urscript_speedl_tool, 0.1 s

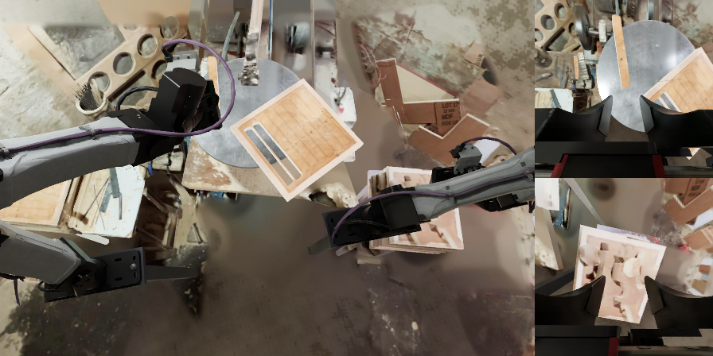R 507 862 235, -10 82 56, 99 2 15, 78. L -142 632 355, 13 64 75, 99 -15 -4, 53. Camera 702, 0 96 29, 100 0 0

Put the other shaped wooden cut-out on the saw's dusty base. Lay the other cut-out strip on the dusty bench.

speedl(in_tool([-0.009, 0.003, -0.008, 0.00, 0.00, 0.00]), a=5) # right
rq_move(26) # right
speedl(in_tool([-0.005, 0.007, 0.013, 0.02, -0.01, 0.03]), a=5) # left
rq_move(100) # left
